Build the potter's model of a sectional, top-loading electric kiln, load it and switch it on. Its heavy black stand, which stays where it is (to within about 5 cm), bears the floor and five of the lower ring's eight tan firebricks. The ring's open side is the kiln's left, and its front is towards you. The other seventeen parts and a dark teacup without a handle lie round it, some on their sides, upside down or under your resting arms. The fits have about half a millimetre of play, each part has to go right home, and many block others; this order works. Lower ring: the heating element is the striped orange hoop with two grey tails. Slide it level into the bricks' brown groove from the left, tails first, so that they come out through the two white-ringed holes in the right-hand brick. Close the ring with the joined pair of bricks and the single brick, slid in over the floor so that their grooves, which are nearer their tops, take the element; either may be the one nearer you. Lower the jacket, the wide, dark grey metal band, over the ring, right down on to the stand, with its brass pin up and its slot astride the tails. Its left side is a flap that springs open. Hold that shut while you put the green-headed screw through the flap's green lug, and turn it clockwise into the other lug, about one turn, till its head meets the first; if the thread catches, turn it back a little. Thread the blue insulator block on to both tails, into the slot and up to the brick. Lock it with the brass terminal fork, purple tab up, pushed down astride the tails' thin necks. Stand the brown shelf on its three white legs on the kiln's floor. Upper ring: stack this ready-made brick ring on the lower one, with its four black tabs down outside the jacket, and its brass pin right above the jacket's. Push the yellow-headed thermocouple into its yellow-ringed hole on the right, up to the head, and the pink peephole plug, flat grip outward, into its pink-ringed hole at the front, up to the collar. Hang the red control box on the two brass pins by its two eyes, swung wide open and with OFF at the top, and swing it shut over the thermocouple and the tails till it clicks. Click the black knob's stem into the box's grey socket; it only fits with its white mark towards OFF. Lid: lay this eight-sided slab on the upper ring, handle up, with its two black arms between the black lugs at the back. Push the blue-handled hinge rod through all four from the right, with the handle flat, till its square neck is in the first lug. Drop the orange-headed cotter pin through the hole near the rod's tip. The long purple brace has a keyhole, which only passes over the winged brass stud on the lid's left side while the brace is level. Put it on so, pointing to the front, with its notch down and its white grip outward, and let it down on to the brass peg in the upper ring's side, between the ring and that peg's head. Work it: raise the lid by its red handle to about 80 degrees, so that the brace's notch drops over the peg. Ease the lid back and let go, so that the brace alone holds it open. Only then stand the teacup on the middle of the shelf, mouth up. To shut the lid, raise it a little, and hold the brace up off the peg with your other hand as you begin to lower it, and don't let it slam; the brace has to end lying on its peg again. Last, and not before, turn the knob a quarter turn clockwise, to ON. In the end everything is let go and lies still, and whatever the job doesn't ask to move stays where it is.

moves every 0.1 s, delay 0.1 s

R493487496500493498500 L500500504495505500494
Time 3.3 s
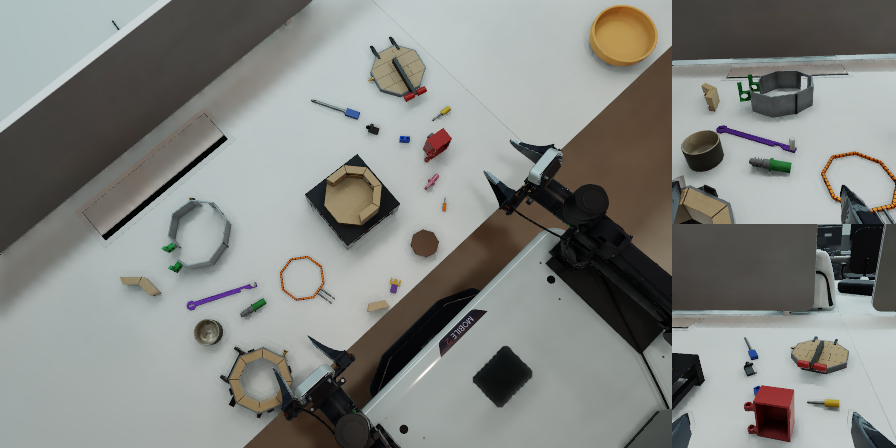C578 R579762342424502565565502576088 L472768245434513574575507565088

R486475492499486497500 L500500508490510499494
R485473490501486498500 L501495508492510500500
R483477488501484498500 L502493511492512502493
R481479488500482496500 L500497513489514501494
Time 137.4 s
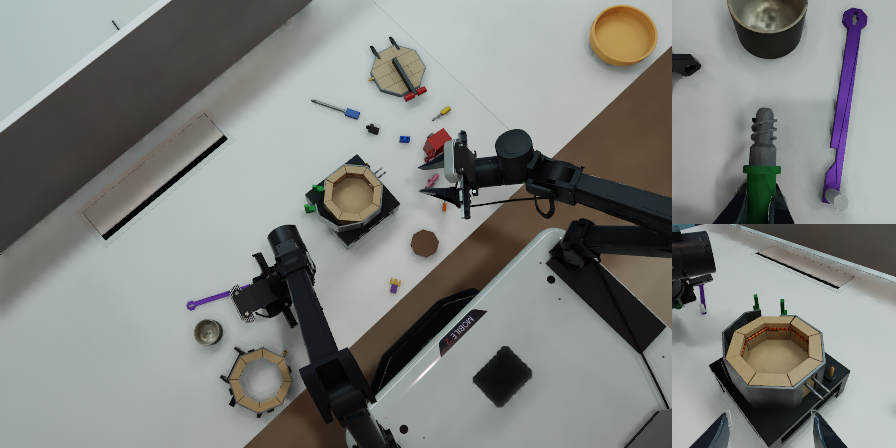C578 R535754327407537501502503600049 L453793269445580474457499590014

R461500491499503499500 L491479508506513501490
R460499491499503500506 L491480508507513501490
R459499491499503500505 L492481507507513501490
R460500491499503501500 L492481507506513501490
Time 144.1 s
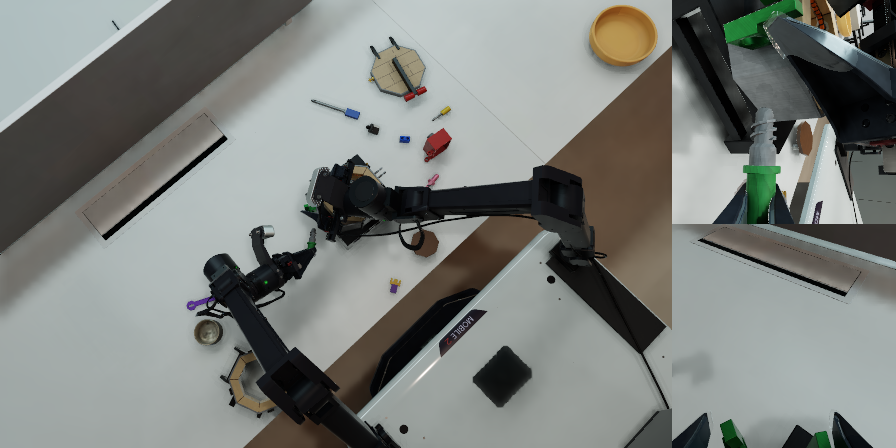C578 R480773324414546523525498597068 L485780297576538553549413493014

R499496499499493502489
R499496500499492502482
R500495501499492502487
R500494500499492503480
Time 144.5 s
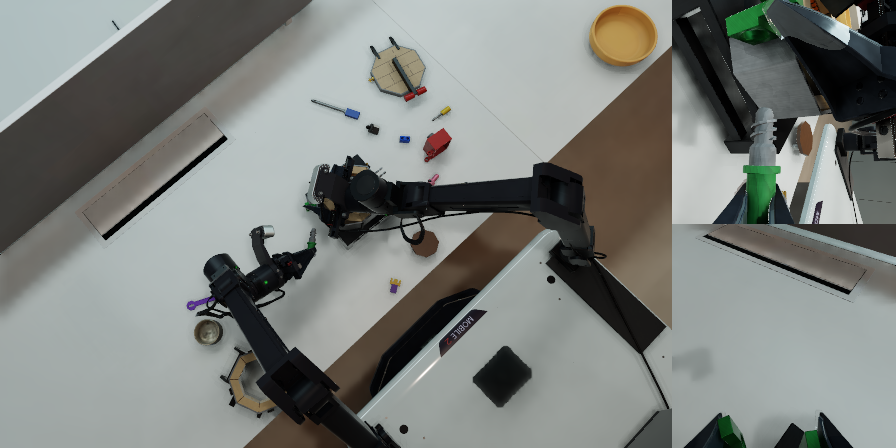C578 R480774326414547518520499598049 L485780297576538553549413493014

R500493501500491503486
R500493502500491502481
R500493501500492502487
R499493498500494502480
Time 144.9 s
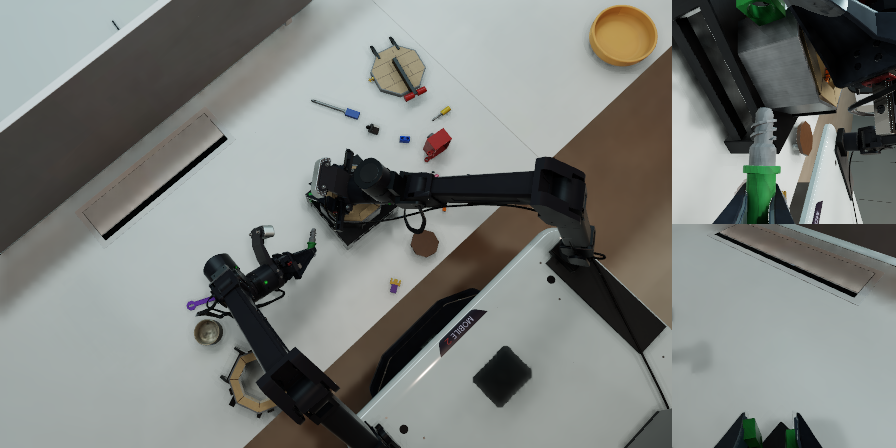C578 R481774328412547512513500599024 L485780297576538553549413493014

R498493496500496502486
R498493494499497502493
R498493494499497502494
R498493494499497502494
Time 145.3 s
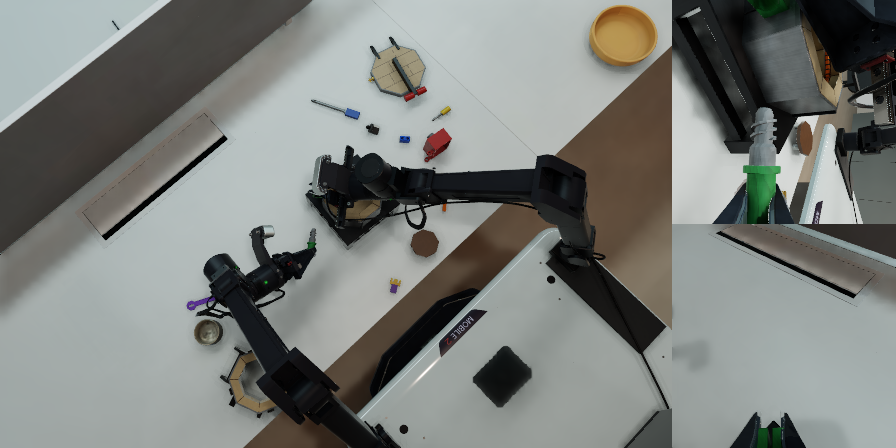C578 R482774329412547511512499599014 L485780297576538553549413493014

R499496494499497501490
R500499494499497500490
R501502494499497500490
R501503494498497499490
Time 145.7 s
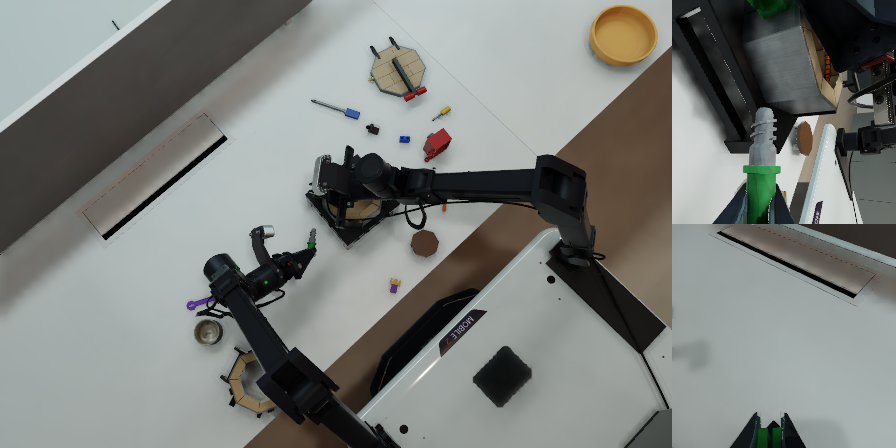C578 R482774329412547511512499599014 L485780297576538553549413493014

R501502494498497499490
R501502493498497499490
R501502493498497499490
R501502493499497499490
R501502493499497499490
R501502494498497499490
R501502494498497499490
R501502493498497499490
R501502493498497499490
R501502493499497499490
R501502493499497499490
R501502494498497499490
R501502494498497499490
R501502494498497499490
R501502493499497499490
R501502493499497499490
R501502494
R501502494
R501502494
R501502494
R501502494
R501502495
R501502495
R501502495
R501502495
R501502495 L502500514
R501502495 L503499525
R501502495 L504499526
